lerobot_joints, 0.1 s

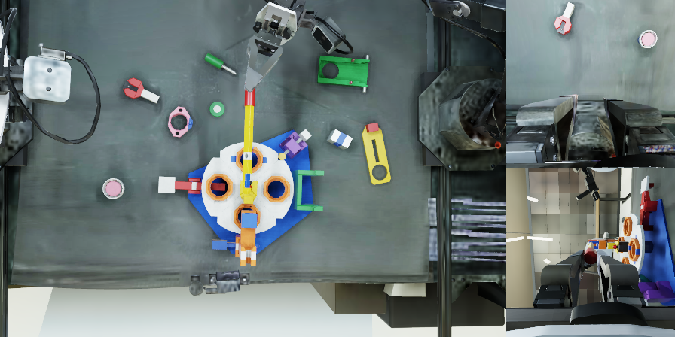R joints -34 33 10 80 100 135, 31 -34 167, -95 31 -1, 2 0 -100, 16. L joints -2 -36 32 0 89 -3, -7 287 241, 0 -8 -100, -100 0 0, 26. Camera -122 0 852, 3 -6 -100, 0 -100 6
{"right_j1.pos": -34.0, "right_j2.pos": 32.6, "right_j3.pos": 9.9, "right_j4.pos": 79.6, "right_j5.pos": 100.5, "right_j6.pos": 135.5, "right_grip.pos": 25, "left_j1.pos": -2.4, "left_j2.pos": -35.6, "left_j3.pos": 31.8, "left_j4.pos": -0.1, "left_j5.pos": 88.8, "left_j6.pos": -3.1, "left_grip.pos": 41}

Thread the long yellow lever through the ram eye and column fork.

{"right_j1.pos": -33.8, "right_j2.pos": 34.0, "right_j3.pos": 10.7, "right_j4.pos": 79.1, "right_j5.pos": 101.0, "right_j6.pos": 134.6, "right_grip.pos": 0, "left_j1.pos": -2.4, "left_j2.pos": -35.6, "left_j3.pos": 31.8, "left_j4.pos": -0.1, "left_j5.pos": 88.8, "left_j6.pos": -3.1, "left_grip.pos": 41}
